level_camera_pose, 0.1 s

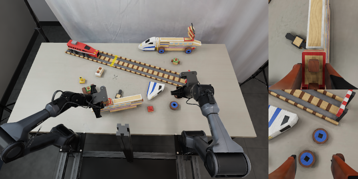R 240 731 413, -4 87 50, 100 0 8, 51. L -166 774 376, 45 83 33, 23 25 -94, 31. Camera 903, -1 86 50, 100 2 0
R560683353496587550600500508051 L459693344545583533523525406031

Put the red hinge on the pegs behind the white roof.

L459694345543587523514519403017
